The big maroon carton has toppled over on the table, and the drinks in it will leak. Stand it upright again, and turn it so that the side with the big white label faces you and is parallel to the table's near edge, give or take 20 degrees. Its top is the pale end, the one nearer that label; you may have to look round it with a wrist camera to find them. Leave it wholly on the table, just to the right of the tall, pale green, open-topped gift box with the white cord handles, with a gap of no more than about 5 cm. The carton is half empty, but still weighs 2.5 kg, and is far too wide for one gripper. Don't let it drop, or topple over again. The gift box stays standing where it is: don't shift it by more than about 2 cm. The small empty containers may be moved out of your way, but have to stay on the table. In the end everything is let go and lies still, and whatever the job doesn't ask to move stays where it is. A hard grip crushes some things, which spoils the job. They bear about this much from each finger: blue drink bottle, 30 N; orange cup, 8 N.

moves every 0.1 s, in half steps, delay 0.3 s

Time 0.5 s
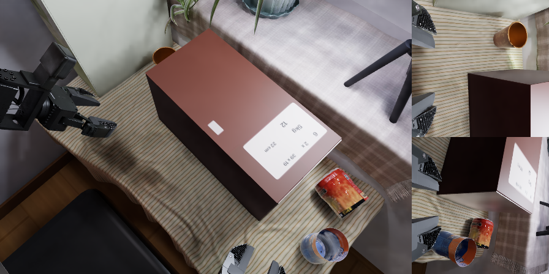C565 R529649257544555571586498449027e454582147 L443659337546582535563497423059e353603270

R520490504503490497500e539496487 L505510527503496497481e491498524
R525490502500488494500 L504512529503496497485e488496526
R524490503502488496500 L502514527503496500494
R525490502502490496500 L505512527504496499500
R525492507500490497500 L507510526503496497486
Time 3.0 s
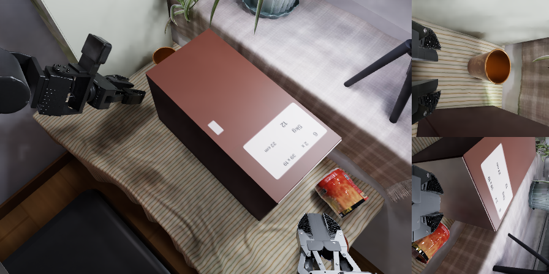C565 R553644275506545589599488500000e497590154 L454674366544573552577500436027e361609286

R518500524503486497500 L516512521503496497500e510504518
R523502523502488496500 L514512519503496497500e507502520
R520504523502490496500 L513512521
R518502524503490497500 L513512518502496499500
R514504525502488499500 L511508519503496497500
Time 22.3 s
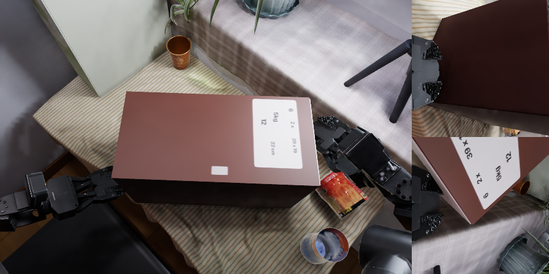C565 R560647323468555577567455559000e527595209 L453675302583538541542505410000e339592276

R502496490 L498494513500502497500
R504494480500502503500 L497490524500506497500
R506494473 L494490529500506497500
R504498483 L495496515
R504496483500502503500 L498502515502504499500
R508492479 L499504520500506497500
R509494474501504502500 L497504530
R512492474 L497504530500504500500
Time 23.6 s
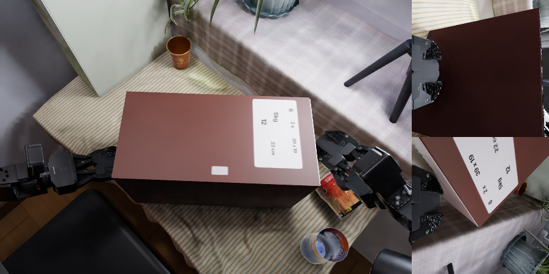C565 R562644313468553579571458557000e527595200 L453673314588533533534503406000e338593284

R506496473500506503500 L498506525
R506496473500506503500 L500506527502504499500
R506496473501506504500 L500504527500506497500
R507498472501506504500 L498506531500506497500
R506496471503506503500 L499506530
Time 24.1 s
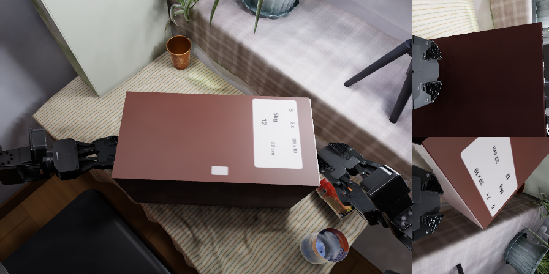C565 R562644306469551580575461554000e525596193 L454673321590531529530502405000e340594289

R506496473503506503500 L500506527500504500500
R506498473501506504500 L500504527499506498500
R506496473501506504500 L499504530500506497500
R506496471500506503500 L499506530
R505496472500506503500 L499506530502504499500
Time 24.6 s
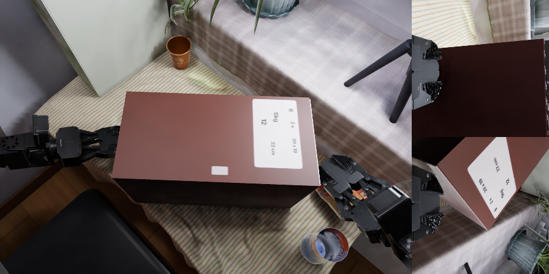C565 R562643299470549582579464550000e523595187 L454674328593529524525501403000e342595293

R506498473501506504500 L500504527500506497500
R503498473501508504500 L499504530500506497500
R502498472501508504500 L501504528
R501498470501506504500 L501506528499504498500
R501498470501506504500 L501506528500506497500
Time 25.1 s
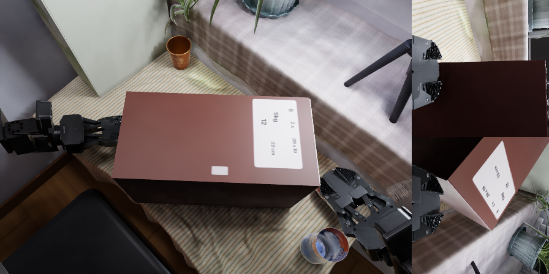C565 R562643292472547584582467546000e521594180 L455674335595526520520501402000e345598298

R501496477500506503500 L501504523
R496498480501506504500 L503504519500504500500
R490498480502506506500 L504504520499506498500
R486500475500508506500 L505504527
R487498476501508504500 L507504523500504497500
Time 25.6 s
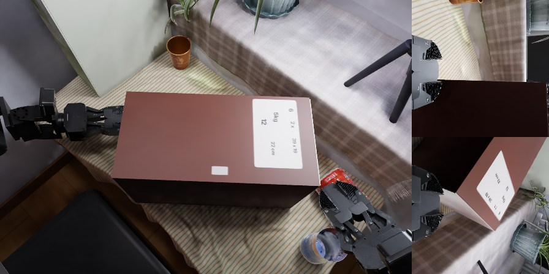C565 R560642286473545585586470542000e518593174 L456675342596524516516501401000e349600301

R493498483 L503504513
R488502489501506504500 L511504512
R482500495501508504500 L519504510
R475504496500506506500 L523504511499502498500
R479502497501504504500 L516504510
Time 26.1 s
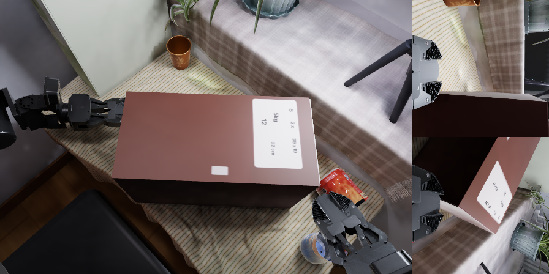C565 R556643282476542587589474537000e514592168 L457675347597522513513501401000e353602304

R480502499501506504500 L519504507
R480504502501506504500 L522504504
R477504501501504504500 L524504503
R480504502501506504500 L522504504
R486502502 L517504501
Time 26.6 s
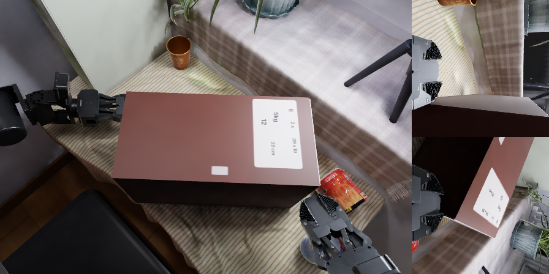C565 R550644281477541588591478534000e509592164 L463675350597521512512500401000e357604305

R487502501 L513504499
R490502501501504502500 L510506499
R490502501 L509504498
R490502501500504503500 L507506499
R493502501 L507506499
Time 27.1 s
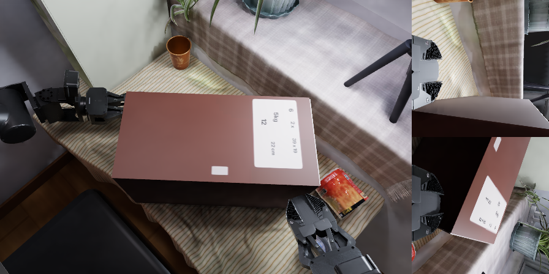C565 R545645282479539589593480531000e506593162 L468674352597521512513500401000e360605306

R493502501501504502500 L506506498
R494502502 L505506496
R494502500498502501500 L505506496
R496500501 L504504499
R496500501501504502500 L503504497
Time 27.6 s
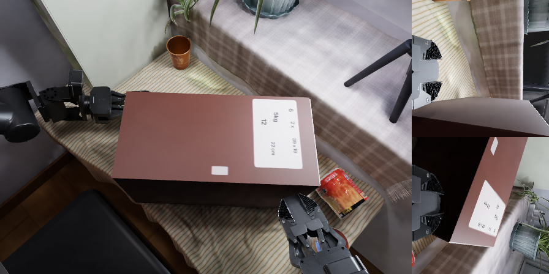C565 R542645282480538590594482529000e504593161 L470675352597521512512500401000e361605306

R496502501 L500506497
R494502500 L499506496
R496500501500502500500 L499506496
R494502500 L498504494
R493502501500504503500 L499504496
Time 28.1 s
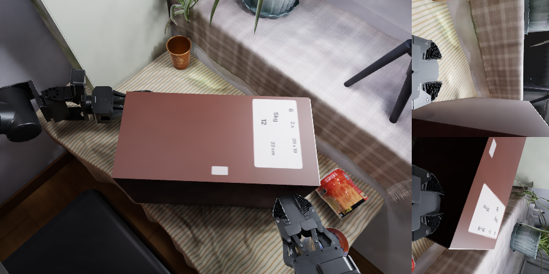C565 R539646282480538590595483528000e502594160 L470675353597521512513500401000e362606307

R493502501
hold
hold
hold
hold
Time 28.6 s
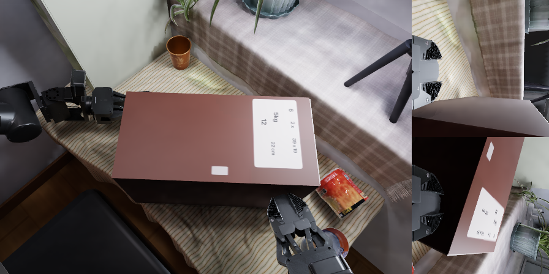C565 R537646283481537591595484526000e501594159 L470675352597521512512500401000e361606306

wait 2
R502500506 L498502491500502503500
R502500511500502500500 L497502481
R496498514 L500498476
R491498514 L504498475
R488496513 L507496478
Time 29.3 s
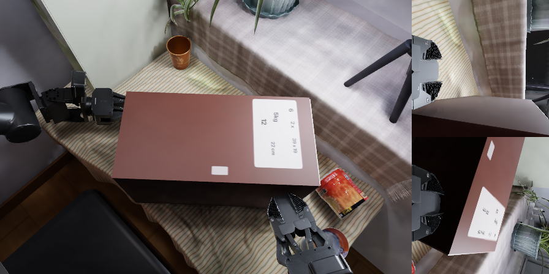C565 R538646283482538591595484525000e501594160 L470675350597523512512500401000e361605306

R488494511 L512496471
R494494508 L508500467
R499492508 L504504465499506498500
R499492508 L501506462499506498500
R499494508 L500506460497508500500
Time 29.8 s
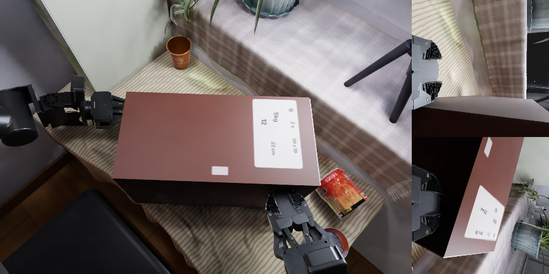C565 R537646285483539591596484524000e501594160 L470675349596523514514501401000e359605305

R499494508 L500508460497508500500
R498494507 L500508460498508501500
R498496507 L498508462497508503500
R498494507503496503500 L498506459497508503500
R498494507 L498506462498508501500
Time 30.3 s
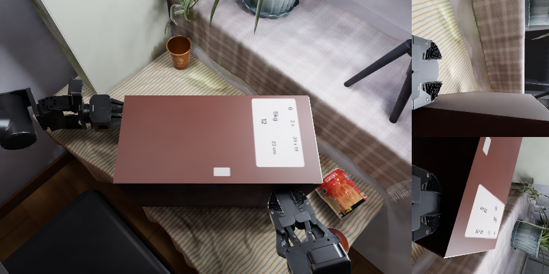C565 R538646286483539591596484524000e501595161 L470675346597522513513501401000e358605304

R498494507 L498506462497506500500
R497496508 L498506462497506500500
R497496508 L498506462498508501500
R498494510503496503500 L498506462498508501500
R498494510 L497506460498508501500
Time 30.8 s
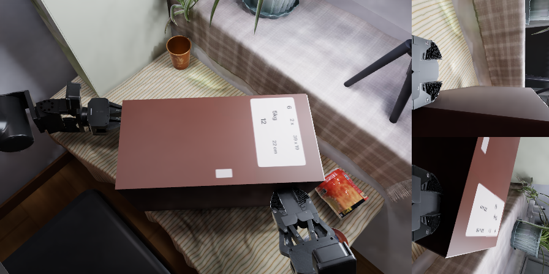C565 R539646287482538591596485525000e502595162 L469675343597522512512501401000e357604303

R499496508 L497506457498508501500
R499496508 L497506457498508501500
R499494508504496502500 L497506457498508501500
R498494510503496503500 L496506456498508501500
R499496511 L497506454498508501500
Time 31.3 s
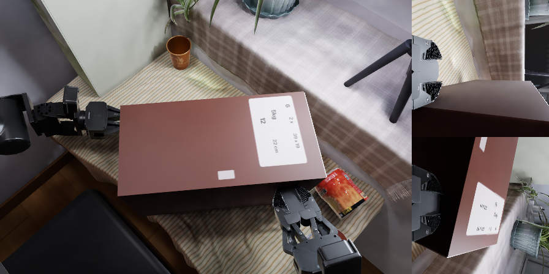C565 R541646287481538591595486526000e504596164 L468675339597522510510501400000e356604303

R499496511501496502500 L497508454497508503500
R501494510 L497506454496508501500
R501494510503496503500 L497506454497508500500
R501496513503496503500 L497506454498510501500
R501496513 L500506455498510501500
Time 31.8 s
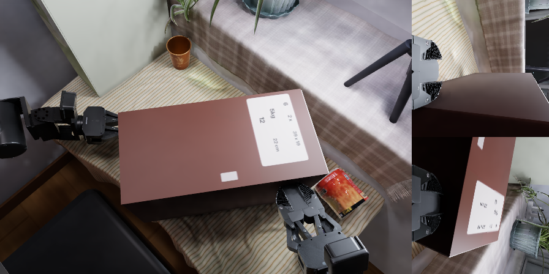C565 R542646289478537590595487528000e505597166 L467675335597523508508501400000e354603302

R502496511504498502500 L500506455498508501500
R501494510503496503500 L499506453498508501500
R502496511 L499506453497508503500
R501496513 L500506455497508503500
R501496513503496503500 L500504457497508500500
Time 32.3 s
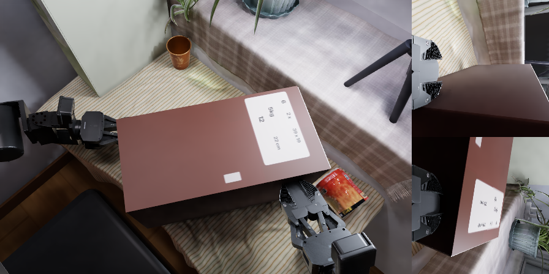C565 R544646290476536590595489530000e507597168 L467675330597523506505501400000e353603301

R501496513503496503500 L500504457497508500500
R501496513 L501504456498510501500
R502496511504498502500 L503504455498510501500
R501494513 L501504456498508501500
R502496514503496503500 L503502455497508500500
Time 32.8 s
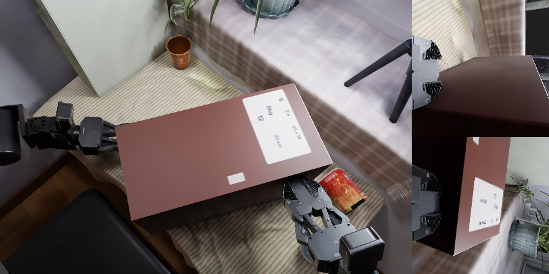C565 R545646292474535590594490531000e509598171 L467675326597523503503501400000e352602300

R502496514 L504502456497508500500
R502494514 L504502456498508501500
R501494513501496502500 L504502456498510501500
R501496513 L506500458499510498500
R501494513503496503500 L505500461499508498500e501504486
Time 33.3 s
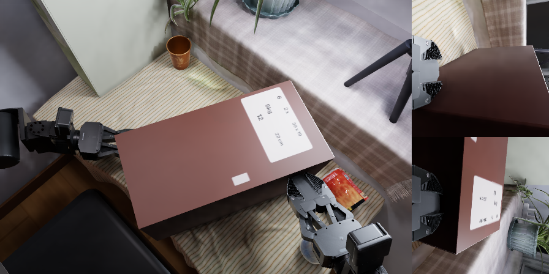C565 R547646293472534590594491532000e510599174 L467675322597524501501501400000e352602299

R501494513 L505500461497508500500
R502494514 L505498461497508500500
R499494514503498503500 L505498463500508500500
R498494513 L505500469500506500500
R498494513 L505500469497506500500
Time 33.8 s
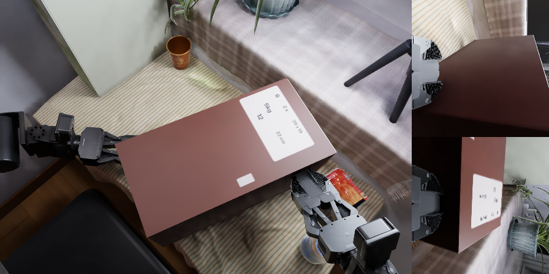C565 R549646295470534589594492534000e512600177 L468675317597524498498500400000e352602298

R498494513504496502500 L505500466497506500500
R499494511 L505500466497506500500
R499496511 L505500466499506498500
R499496511 L506498468499508498500
R499496511 L506500468498508501500
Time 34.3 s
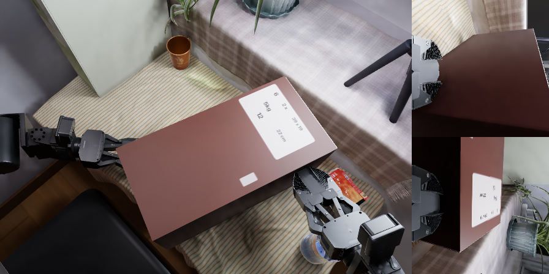C565 R550646296469533589593493536000e513600180 L469675315597524497497501400000e351602298

R497494508 L505498472498506501500
R495494510501498502500 L505498472
R496494511 L505498469499506498500
R498494513503496503500 L506498468499508498500
R496494511 L506498471499506498500
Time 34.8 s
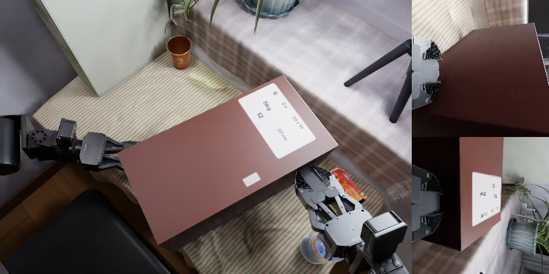C565 R551646297468533589593493536000e514600182 L470675313597525496495501400000e351602297

R498496510 L506498471499506498500
R498496510 L506498471499506498500
R498494513 L508498469499506498500
R496494511 L506498473499506498500
R494496508 L504498478
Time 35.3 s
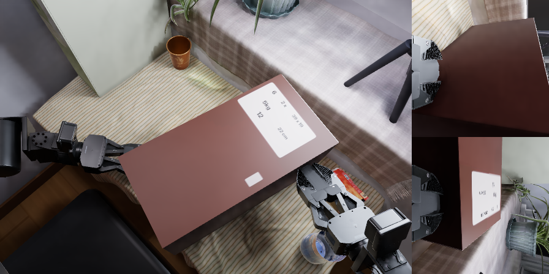C565 R552646298467532589593494537000e515600183 L470675311597524494494501400000e352603297

R494496508 L504498480
R494494508 L504498480
R492494507 L504498480
R492494507 L504498480
R492494507 L503498482
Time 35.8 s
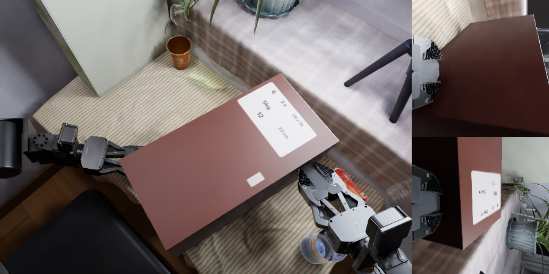C565 R552646298467533589593494536000e515601184 L471675310597524494493501400000e352603297

R492494507 L503498482
R492494507 L504498480
R492494507 L504498480
R492494507 L503498482
R492494507 L504498480
R492494507 L504498480
R492494507 L503498482
R496494511501496502500 L506498476
R499494514 L509498471498506501500
R502494517503498503500 L511496467498508501500
R500494516 L512496465499508498500
R500496516504496502500 L511496467499508498500
R500496516 L511496467499508498500
R502496517 L511494467499508498500
R500494516501496502500 L514494467499508498500
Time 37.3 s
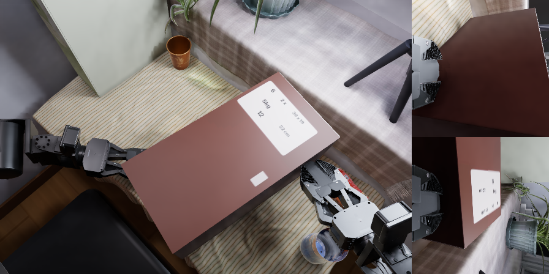C565 R554646300465532588592495538000e516601187 L472675308597525492492500400000e352603297

R500494516 L514494467499508498500
R502494517503498503500 L514494467499506498500
R499496517 L515494468499506498500
R499494517503496503500 L513494470499506498500
R499494517 L513494470499508498500
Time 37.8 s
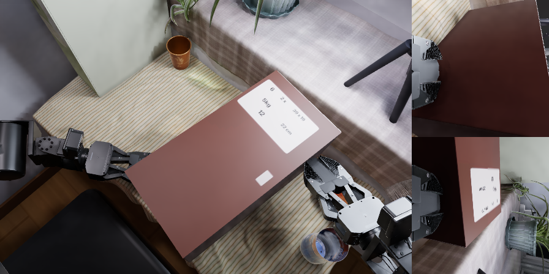C565 R556646303464531588592497539000e518601192 L474675305596525490489501401000e353604296

R500494518 L515494471499508498500
R499496517503496500500 L515494471499506498500
R499496517 L515492471499506498500
R499496517503496503500 L516492473499506498500
R499496517 L516492473499506498500
